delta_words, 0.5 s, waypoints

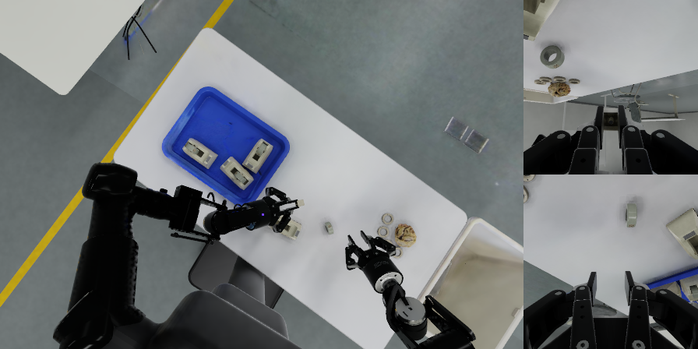R 275 822 -154, -16 86 48, -95 0 -31, 36. L 96 855 -61, 80 58 16, -19 0 98, 17. Camera 1003, 0 100 3, 100 0 0

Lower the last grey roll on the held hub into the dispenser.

R left 41 down 107 near 18 tipnear 9 ccw 2 tipright 3 close 1 L right 2 up 2 near 1 tipaway 0 close 4
